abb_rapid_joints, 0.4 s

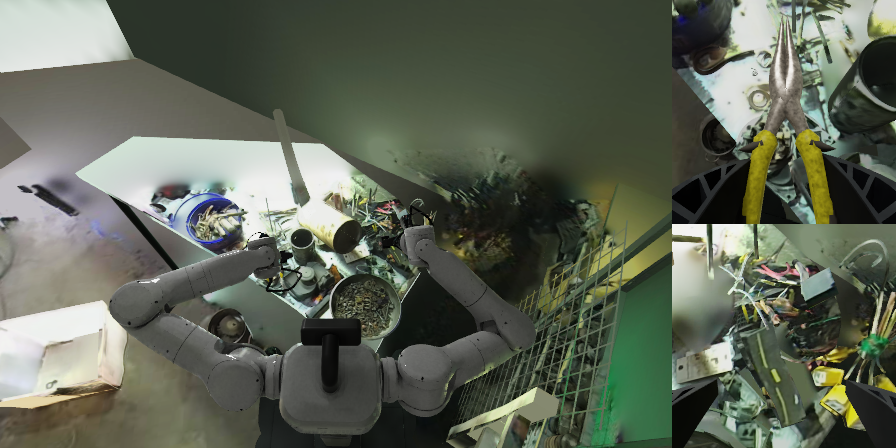R joints -32 -28 45 -120 144 51 -83, 468 -215 223, 59 6 -81, 14 -99 3, 89. L joints 145 29 -149 -128 -163 7 75, 407 219 184, 44 12 -89, 26 -97 0, 54. Camera -177 -29 1273, 56 3 -83, 2 -100 -2
T_ROB_R: MoveAbsJ [-32.4,-27.9,44.9,-120.2,144.2,50.8,-82.7], vmax, fine, tool0;
T_ROB_R: g_MoveTo 89.3;
T_ROB_L: MoveAbsJ [145.1,28.6,-148.7,-128.1,-163.0,7.4,74.7], vmax, fine, tool0;
T_ROB_L: g_MoveTo 53.7;

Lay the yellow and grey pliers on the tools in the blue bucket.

T_ROB_R: g_MoveTo 89.2;
T_ROB_L: MoveAbsJ [141.8,22.8,-143.0,-120.5,-158.6,18.6,69.4], vmax, fine, tool0;
T_ROB_L: g_MoveTo 25.3;
